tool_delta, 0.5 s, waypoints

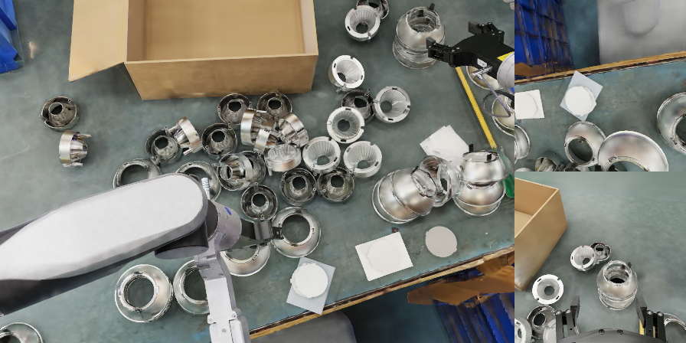R 315 694 451, -30 58 76, 92 -2 39, 69. L 0 772 136, 34 94 5, -92 34 -16, 9. Camera 874, 0 95 31, 100 0 0

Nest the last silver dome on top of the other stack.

L524535477500499501491
